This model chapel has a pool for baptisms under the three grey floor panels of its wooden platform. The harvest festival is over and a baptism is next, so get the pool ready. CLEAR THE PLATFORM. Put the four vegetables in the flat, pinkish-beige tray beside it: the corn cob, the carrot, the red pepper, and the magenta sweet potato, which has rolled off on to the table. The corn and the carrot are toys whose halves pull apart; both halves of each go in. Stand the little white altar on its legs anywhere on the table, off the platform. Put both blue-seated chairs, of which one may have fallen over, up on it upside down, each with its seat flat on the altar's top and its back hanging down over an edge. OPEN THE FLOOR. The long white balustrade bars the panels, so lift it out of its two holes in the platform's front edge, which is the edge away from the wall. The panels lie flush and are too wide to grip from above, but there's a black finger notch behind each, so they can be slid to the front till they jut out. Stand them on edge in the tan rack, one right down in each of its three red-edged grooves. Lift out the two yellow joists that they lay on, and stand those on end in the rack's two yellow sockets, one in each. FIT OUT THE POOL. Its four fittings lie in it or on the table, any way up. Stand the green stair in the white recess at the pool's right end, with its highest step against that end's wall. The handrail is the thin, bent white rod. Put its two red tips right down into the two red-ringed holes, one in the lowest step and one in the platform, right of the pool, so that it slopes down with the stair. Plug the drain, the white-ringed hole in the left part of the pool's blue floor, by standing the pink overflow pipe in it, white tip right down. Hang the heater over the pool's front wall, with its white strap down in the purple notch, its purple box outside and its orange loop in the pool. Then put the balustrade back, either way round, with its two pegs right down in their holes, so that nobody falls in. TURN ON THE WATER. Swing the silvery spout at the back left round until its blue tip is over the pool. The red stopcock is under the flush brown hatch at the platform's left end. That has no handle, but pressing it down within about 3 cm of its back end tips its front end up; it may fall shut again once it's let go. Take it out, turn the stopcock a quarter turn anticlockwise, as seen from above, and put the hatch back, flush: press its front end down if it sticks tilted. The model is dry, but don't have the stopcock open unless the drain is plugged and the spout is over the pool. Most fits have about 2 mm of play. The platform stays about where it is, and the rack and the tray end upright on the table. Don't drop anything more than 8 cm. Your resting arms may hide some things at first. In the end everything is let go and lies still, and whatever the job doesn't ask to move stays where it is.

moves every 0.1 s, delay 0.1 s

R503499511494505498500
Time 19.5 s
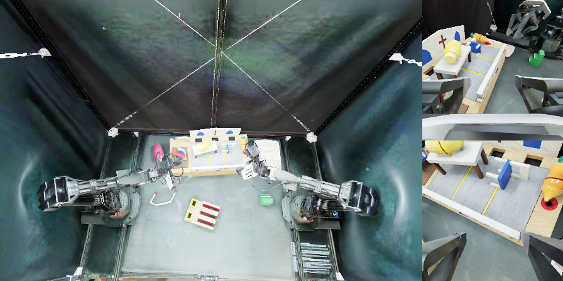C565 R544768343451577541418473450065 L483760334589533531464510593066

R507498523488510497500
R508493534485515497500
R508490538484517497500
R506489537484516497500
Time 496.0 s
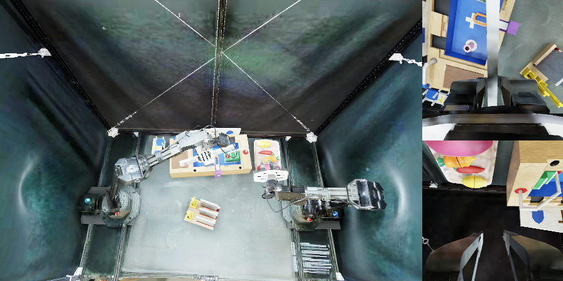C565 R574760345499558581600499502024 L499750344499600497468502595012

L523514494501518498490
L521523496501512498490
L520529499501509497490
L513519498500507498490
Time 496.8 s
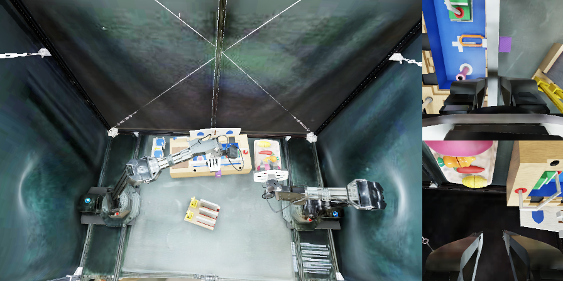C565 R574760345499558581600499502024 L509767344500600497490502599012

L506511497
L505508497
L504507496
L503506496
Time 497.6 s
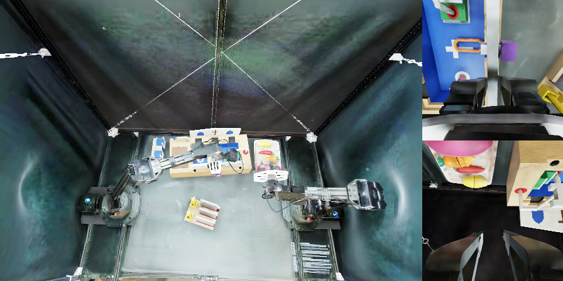C565 R574760345499558581600499502024 L510778344500600497490503600012

L503501496
L503499496
L503496496
L503494496
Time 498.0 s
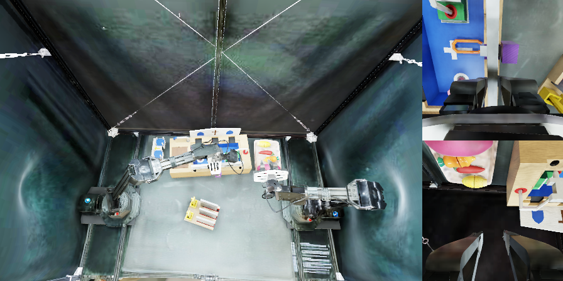C565 R574760345499558581600499502024 L510780344500600497490503600012

L503494496
L503493496
L503493496
L503493496
L503493496
L503493496
L503493496
L503493496
L502493497
L502493498
L502493497
L502494498
L502493497
L502493497
L502493498
L502493497
L502493498
L502493497
L502493497
L502493498
L501497497
L501501496
L501503496
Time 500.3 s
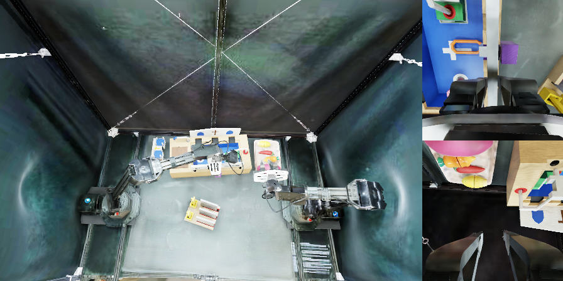C565 R574760345499558581600499502024 L510781344500600497491503600012

L502502497
L502502497
L501503497
L501503498
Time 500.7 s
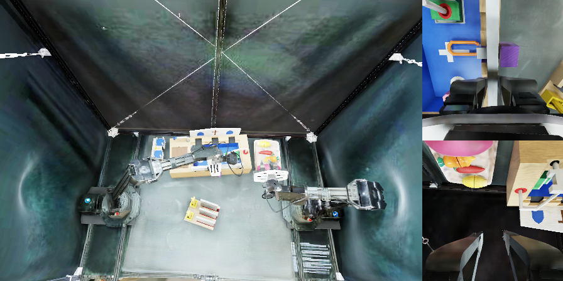C565 R574760345499558581600499502024 L511784344500600497492503600012

L501504498
L501503499
L501505499
L501505499
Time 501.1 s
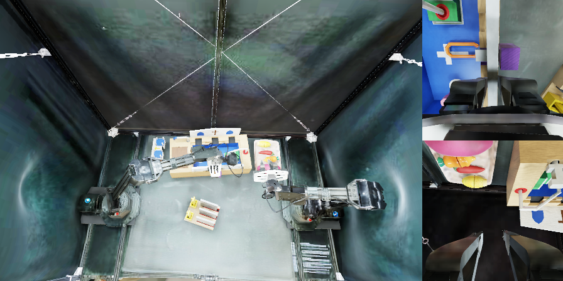C565 R574760345499558581600499502024 L511787344501600498492502600012

L501504498
L501502498
L501501498
L501501498
hold
L501501498
hold
hold
hold
L501501498
L501501498
L501501498
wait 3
L501501499500500500518
L501501498500501500518
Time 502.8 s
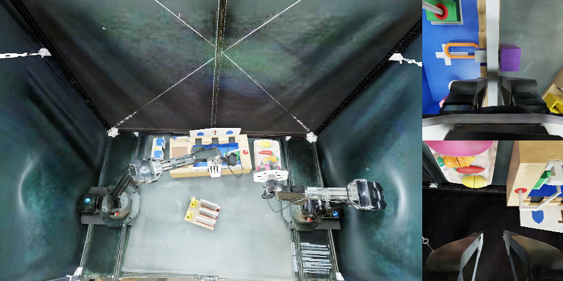C565 R574760345499558581600499502024 L511787344501600498493502600013

L501501499500500499514
hold
hold
hold
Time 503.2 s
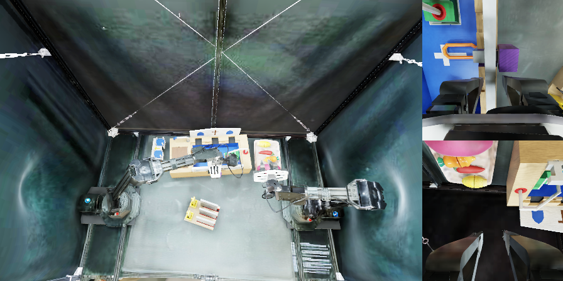C565 R574760345499558581600499502024 L511788343501600498493502600027

hold
L500478500
L500455501
L492442510
L485438519
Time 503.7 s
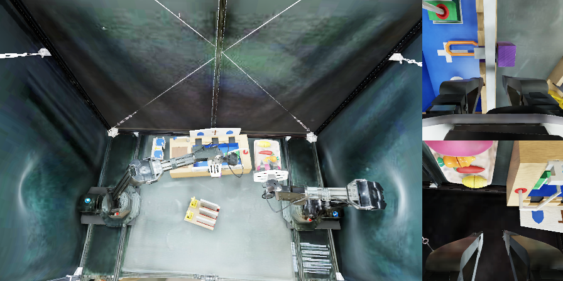C565 R574760345499558581600499502024 L510782343499600497493503600027

L476452529501500497493
L472465533501499496493
L471476532501499496495
L470482531501499497493
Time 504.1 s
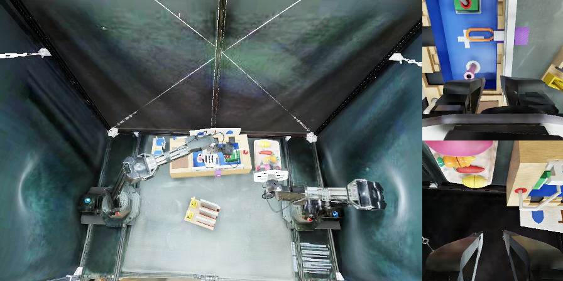C565 R574760345499558581600499502024 L503771352499600497493503600022

L470484530501500498494
L470484530
L469485530501499498494
L469485530502499497494
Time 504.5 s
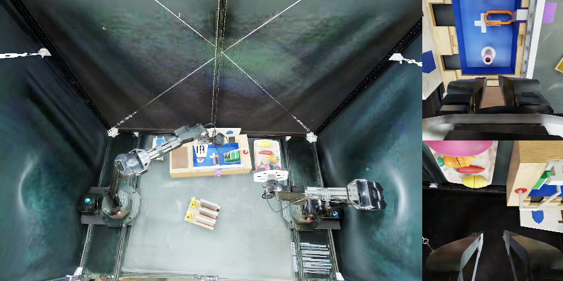C565 R574760345499558581600499502024 L492769362499600496493504600015

L468485531502499497500
L469485531
L468486531
L468487530
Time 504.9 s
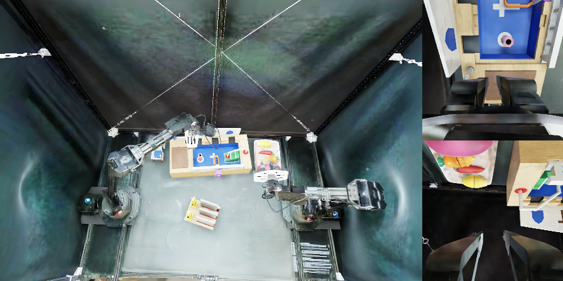C565 R574760345499558581600499502024 L482767373500600497493503600010

L469487529501499499490
L472487527501499499490
L476487523
L482488520502500497500
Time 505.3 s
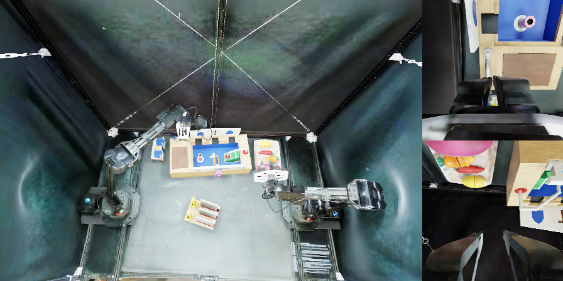C565 R574760345499558581600499502024 L471766382499600496492504600000

L489488513502500497500
L494494509502500497500
L497497507502500497500
L497501505
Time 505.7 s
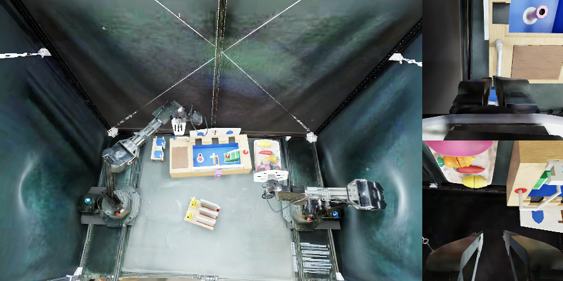C565 R574760345499558581600499502024 L467766387500600496492504600000

L496502503
L496501503
L496501503
L496500503
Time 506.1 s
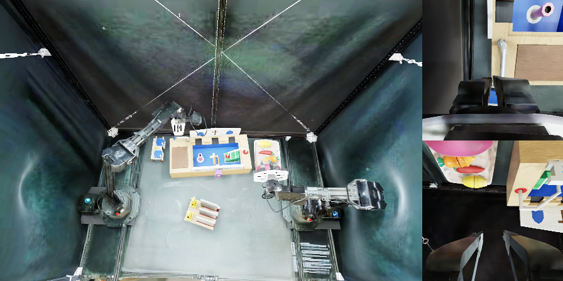C565 R574760345499558581600499502024 L466769388500600496492504600000

L497501503
L498497502
L499495501
L499494501
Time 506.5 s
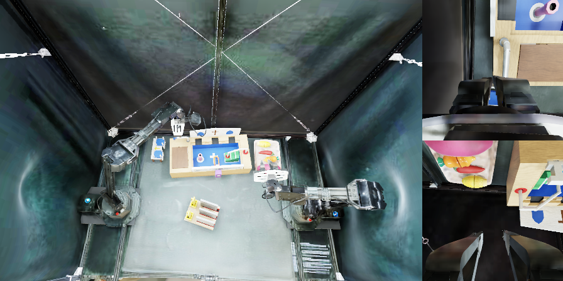C565 R574760345499558581600499502024 L466770388500600497492503600000

L499494501
L499494501
L499494500
L499494500
L499494500
L499493501
L499493501
L499494500
L499493500
L499494501
L500493500
L500493500
L500505500
L500516500
L499521498
L499521495
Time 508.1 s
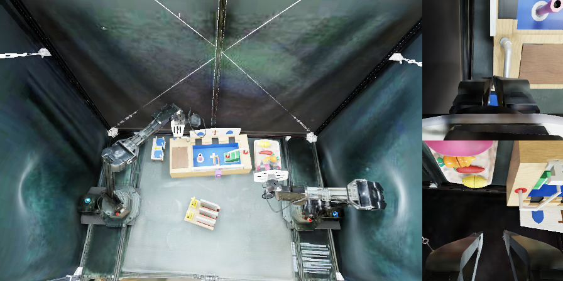C565 R574760345499558581600499502024 L465775388500600496492504600000

L499511486
L499501479
L504495474
L509494471
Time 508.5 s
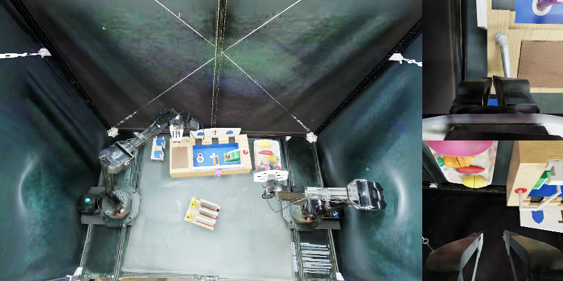C565 R574760345499558581600499502024 L464780384501600497491503600000

L513495471
L516495473
L520496476
L523496478
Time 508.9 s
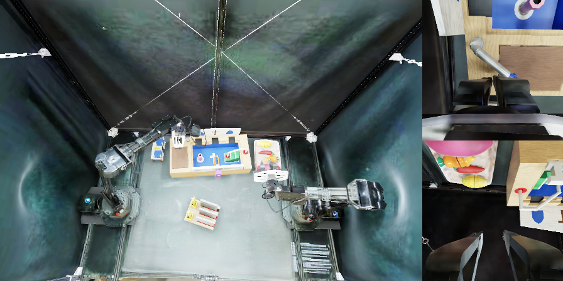C565 R574760345499558581600499502024 L467780376500600497491503600000

L526496482
L528496486
L529496492
L527498496
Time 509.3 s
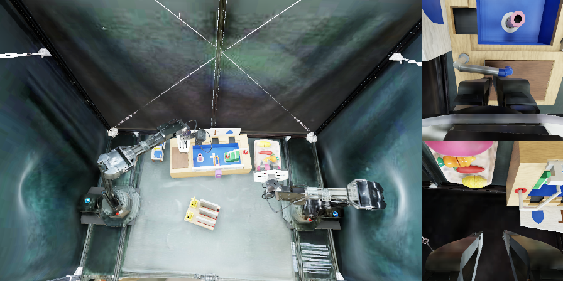C565 R574760345499558581600499502024 L474779371501600498491502600000

L524498498
L516498499
L514499500
L513498501
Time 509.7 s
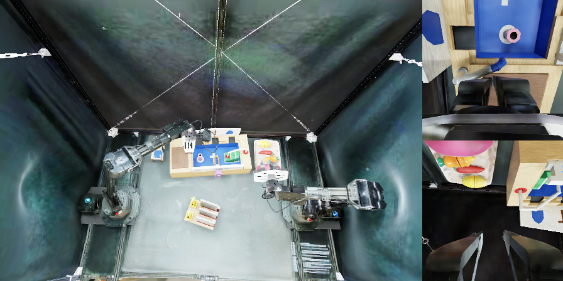C565 R574760345499558581600499502024 L480779371501600498492503600000

L514498501
L514498501
L514498500
L514498501
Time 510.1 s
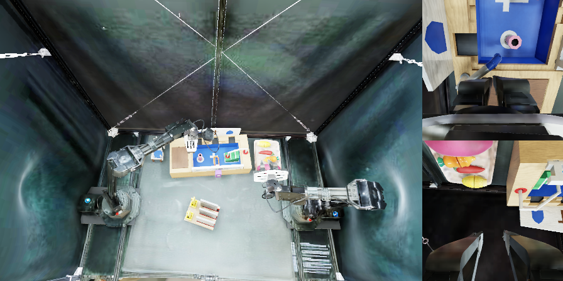C565 R574760345499558581600499502024 L482779372500600497492503600000

L512498500
L508499499
L507498499
L505498499
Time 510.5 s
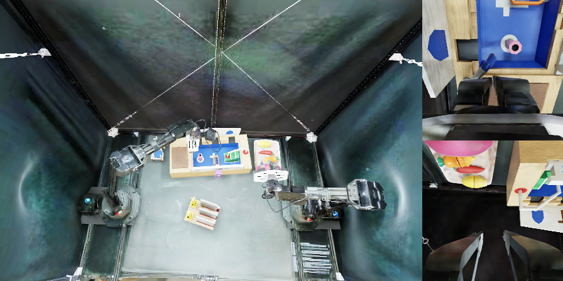C565 R574760345499558581600499502024 L484779372500600497492503600000

L505498498
L505498499
L505498498
L505498498
L505498498
L505498498
L505498498
L504498500
L503499500
hold
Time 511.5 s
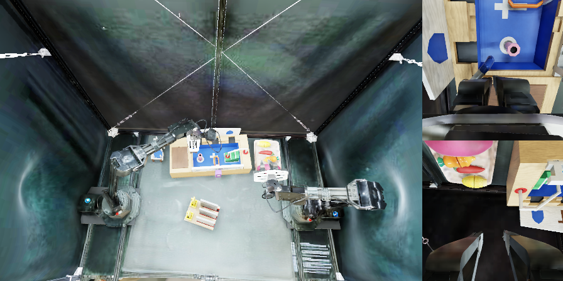C565 R574760345499558581600499502024 L485779372501600498492502600000

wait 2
R486501500498502505500 L498485499
R472503499497505511500 L495470498
R468503499497505513500 L494465498
R465504499496506514500 L492470499501493499500
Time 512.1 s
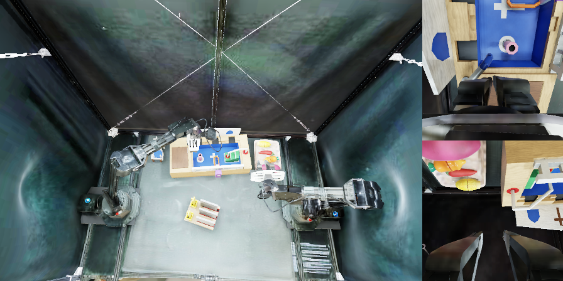C565 R569761345497560580600506498024 L485775371500600497492503600000

R460503499496506515500 L492478500501487498500
R465502499496505513500 L493484500501487498500
R465502499496505514500 L492489501501486499500
R462503499496506516500 L490492502501483499500
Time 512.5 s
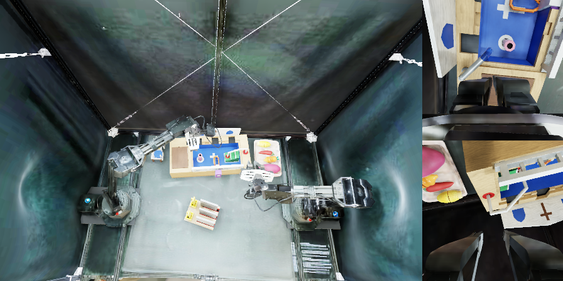C565 R556763344493562578597522491024 L484770370501600497479503598000

R466502500497506514500 L490494502501486499500
R465501500497505514500 L489496502500485499500
R461501500496506515500 L488497502500483499500
R465501499496505514500 L489497502500486500500
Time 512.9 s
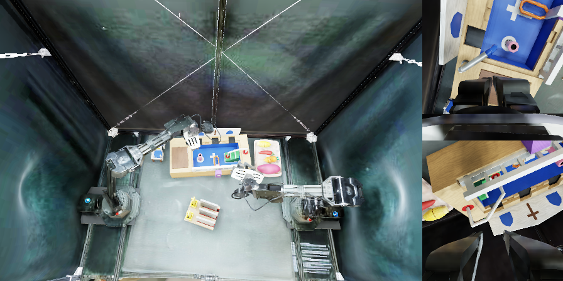C565 R544764344488564576591538483024 L482770370502600498462503592000

R464500499496505515500 L489497502501486500500
R461500499496506516500 L489497501501484499500
R466500499497506514500 L489497502500485499500
R465500499497506515500 L489497503500485499500
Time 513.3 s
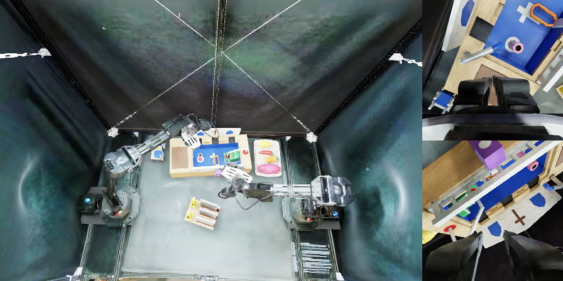C565 R531766344483564574582551474024 L480771370502600498445503584000

R461499499496506517500 L489497502500483500500
R465498499497505514500 L490497501501486500500
R464498499497505515500 L489498501500486500500
R461498499496506517500 L488498502501484500500
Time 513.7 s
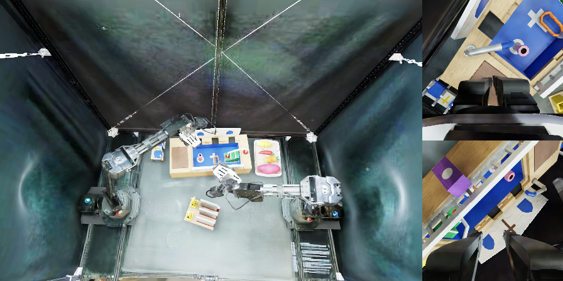C565 R519767344478564574570563467024 L478771370502600498431503573000

R465497499496505515500 L489498502500485500500
R464496499497505515500 L489497502501485499500
R460496499497506517500 L488498502501483499500
R465496498497505516500 L489497501501486500500
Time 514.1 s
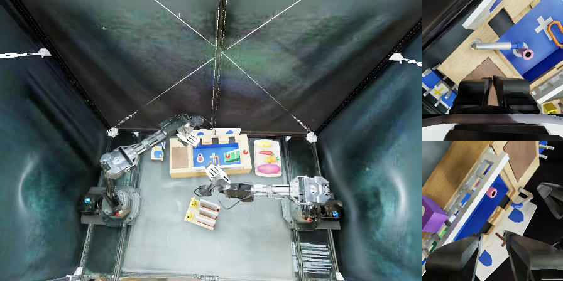C565 R507769344473563573557572459024 L476772370502600499419503558000

R464495498496506516500 L489498502500485500500
R461495499496506518500 L488499501500484500500
R465494499497505516500 L488499502500486500500
R464494498497505516500 L489498502500485500500
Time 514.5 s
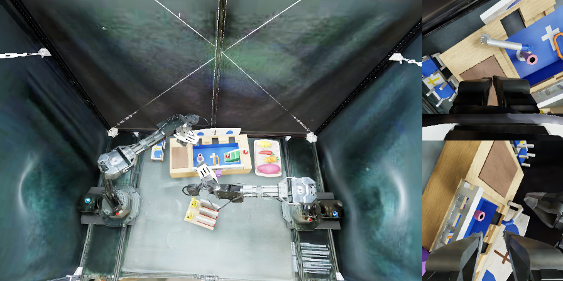C565 R494770343467560573540579453024 L474772370502600499410502543000

R460493498496506518500 L488499502500483500500
R465493499496506516500 L489499501501485500500
R464492499496506516500 L489498502501485500500
R462492500496506518500 L489498501501484500500
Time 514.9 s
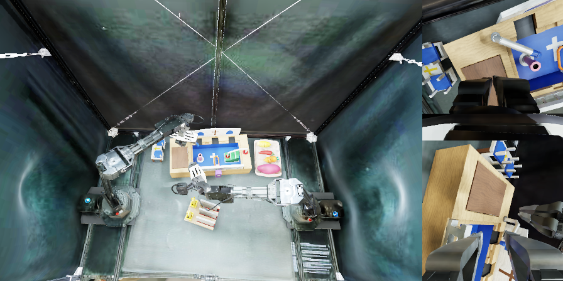C565 R482772343463558573524582447024 L472773370502600500403502525000

R466491499497505516500 L488499502500486500500
R476501499498504512500 L488499502500486500500
R483506499498503510500 L488500502500486500500
R487509500499502508500 L489500501500486500500
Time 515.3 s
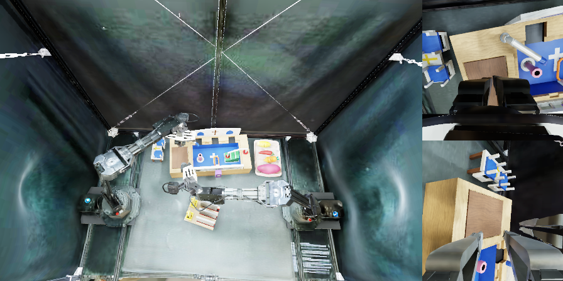C565 R472775343459555573509582444024 L470773370502600500400502508000

R490501500499501507500 L490498501501490500500
R494494499500501505500 L492504501501494500500
R496488499500500504500 L492508502501496500500
R497487499500500504500 L493511502500497501500
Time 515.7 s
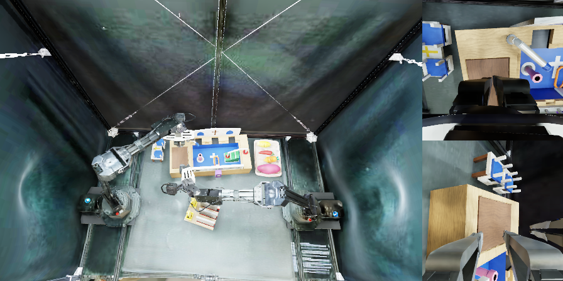C565 R470780343459554574506582443024 L469774370503600501400503497000

R497486500499500504500 L492509502500497501500
R498486500499501504500 L493509501500497501500
R498486500499501504500 L493510501
R498486500500501504500 L493510501500497501500
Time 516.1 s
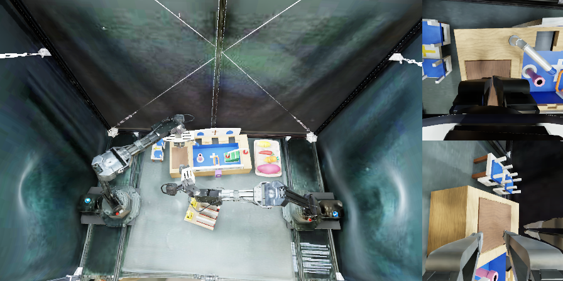C565 R470780343458553574506582443024 L469777370503600501400503495000

R498487500500500504500 L493510501500497501500
R498487499499500503500 L492507502
R499487500499501503500 L492505502
R499487501499501503500 L493503502
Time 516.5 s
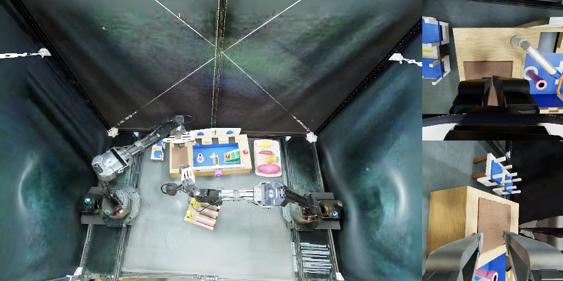C565 R470780343458553574506582443024 L469779370504600502400504493000

R498487500500500503500 L493503502
R498486500500500504500 L494503502
R499486501500500504500 L493503501
R499487500499500503500 L493503501
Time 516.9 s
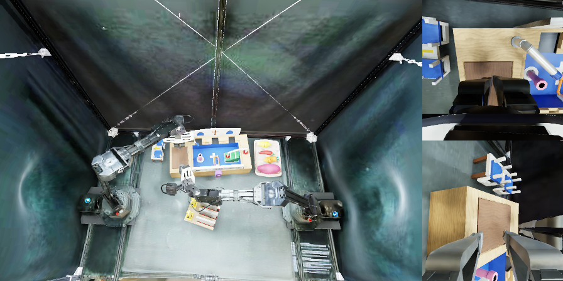C565 R469780343458553574505582444024 L469779370504600502400504493000

R499488500499501503500 L493503501
R500488501499501503500 L493502501
R499486500500501503500 L494502502
R499486500500500503500 L495501501
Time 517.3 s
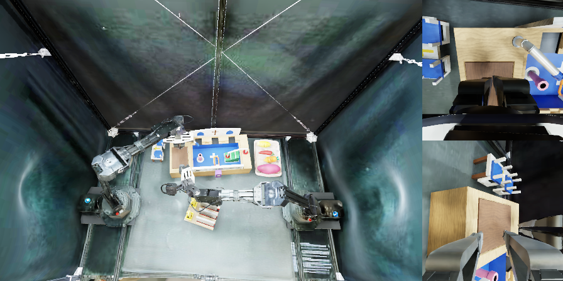C565 R469780343458553574505582443024 L468780370503600501400503493000

R499486501500500503500 L496501501
R499486500500500503500 L496501501
R499487500499500504500 L496501501
R499486500500500503500 L496501501
R499486501500501503500 L496501501
R499486500500501503500 L496501500
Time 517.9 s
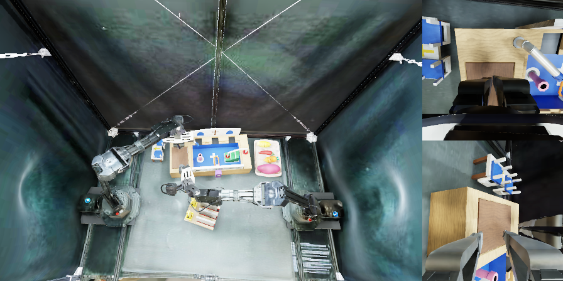C565 R469780343458553574505582443024 L468780370503600502400503492000

R499487500500500503500 L497500501
R499487500500500503500 L498499500
R499486499500500504500
R499487500499500504500
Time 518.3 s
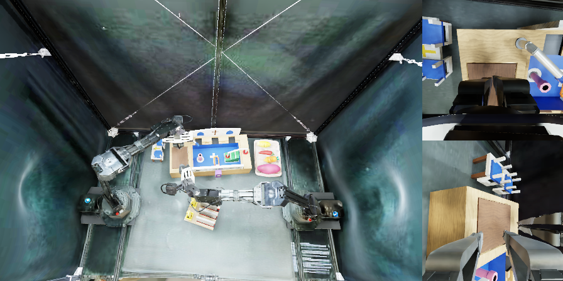C565 R469780343459553574505582444024 L467780370502600501400503492000

R499487500499500503500
R500487499499500503500
R500487500499501503500
R500488501500501503500
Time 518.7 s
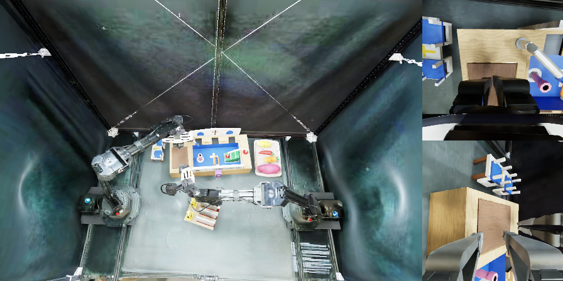C565 R469780343458553574505582443024 L467780370502600501400502492000

R500486500500500503500 L500505500
R499486500500500503500 L500510500
R500487500499501503500 L501514501
R500487501499501503500 L501516501
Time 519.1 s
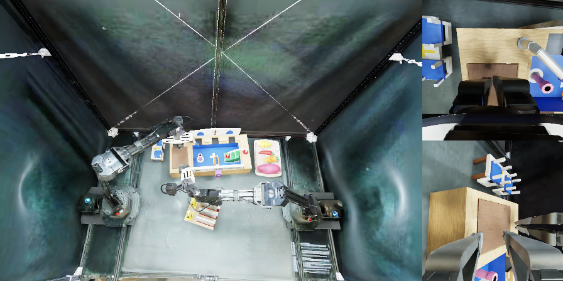C565 R469780343458553574505582443024 L467782370503600502400503492000

R499487500500500503500 L500517501
R499487500500500503500 L499517500
R499486500500500503500 L500516500
R500487500500501503500 L499512500
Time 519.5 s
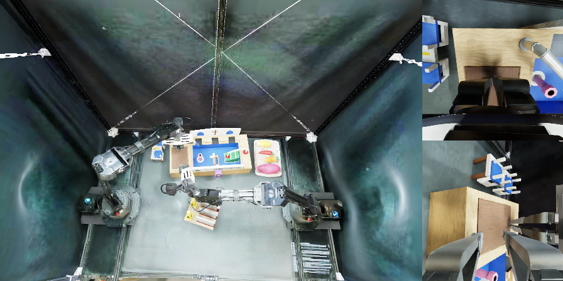C565 R469780343458553574505582443024 L467785370503600502400503492000

R500487500500501503500 L500512500
R499487500499500503500 L500513500
R499487500499500503500 L500514500
R499487500499500503500 L500513500
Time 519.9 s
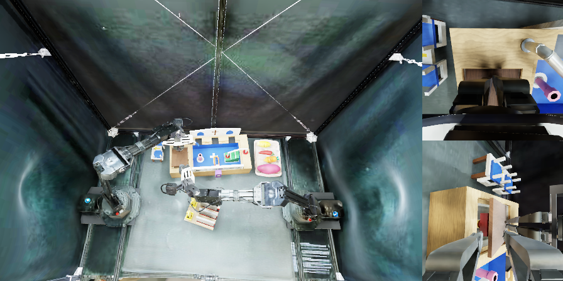C565 R469780343459553574505582443024 L467788370503600502400503492000

R499486501500500504500 L499510500
R499486500500500503500 L499510499
R500486500500501503500 L499509498
R500487500499501503500 L499509498
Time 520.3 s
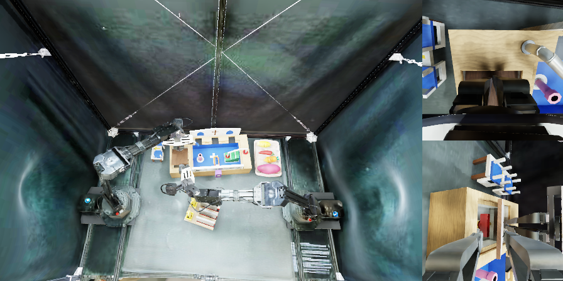C565 R469780343458553574505582444024 L467788371504600503400504492000

R500487500499501503500 L499509498
R499487500499500504500 L499509498
R499486499500500504500 L499509498
R499486500500500503500 L499509498
